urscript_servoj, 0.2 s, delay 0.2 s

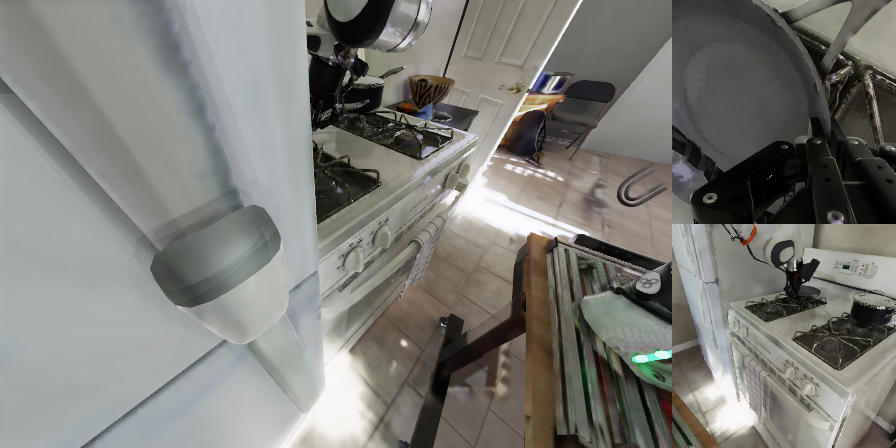R joints 1 26 -1 -102 9 149 -110, 744 22 68, 36 9 -93, -90 -21 -38, 8. Camera 373 435 276, 40 -60 -70, -82 -57 2
servoj([0.0243, 0.4517, -0.0098, -1.7885, 0.1655, 2.6067, -1.9261])
rq_move(232)

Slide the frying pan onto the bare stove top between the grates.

servoj([0.0688, 0.3585, -0.0595, -1.8734, 0.1243, 2.6732, -1.7688])
rq_move(255)
